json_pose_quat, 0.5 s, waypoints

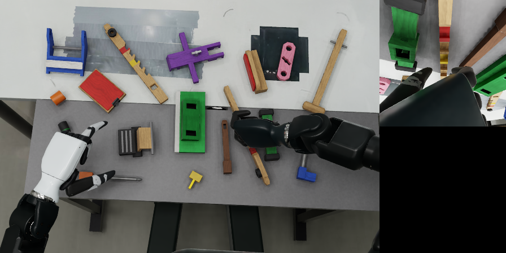R 441 -98 29, 47 19 -86, -39 92 -1, 30, tips -11 69 197, -5 117 195, -15 81 136, -37 91 130, -58 103 126. L 361 211 122, 34 -88 -33, 88 18 44, 97, tips 9 25 167, 22 165 185, 33 95 136, 54 101 128, 77 112 122. Camera 129 26 1140, 26 1 -96, 3 -100 0
{"right": {"position": [0.441, -0.098, 0.029], "rotation": [0.258, -0.194, 0.945, 0.050], "gripper": 0.030, "thumb": [-0.011, 0.069, 0.197], "index": [-0.005, 0.117, 0.195], "middle": [-0.015, 0.081, 0.136], "ring": [-0.037, 0.091, 0.130], "little": [-0.058, 0.103, 0.126]}, "left": {"position": [0.361, 0.211, 0.122], "rotation": [0.543, 0.608, 0.541, -0.205], "gripper": 0.097, "thumb": [0.009, 0.025, 0.167], "index": [0.022, 0.165, 0.185], "middle": [0.033, 0.095, 0.136], "ring": [0.054, 0.101, 0.128], "little": [0.077, 0.112, 0.122]}}

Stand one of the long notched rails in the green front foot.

{"right": {"position": [0.451, -0.094, 0.002], "rotation": [0.254, -0.197, 0.945, 0.052], "gripper": 0.028}}
